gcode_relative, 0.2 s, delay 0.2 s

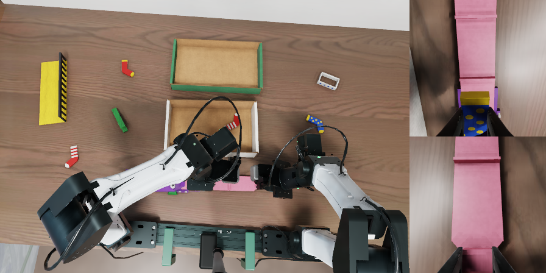R 168 -140 35, -3 62 -79, 100 4 -1, 22. L 165 25 93, -1 -13 -99, -100 -3 1, 18. Camera 10 23 925, 31 1 -95, 6 -100 1

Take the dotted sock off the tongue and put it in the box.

T1 G91 G1 X0.0 Y0.0 Z0.0 A0.0 B0.0 C0.0 S0.0
T2 G91 G1 X25.9 Y6.8 Z1.2 A3.3 B-0.9 C-4.0 S0.0
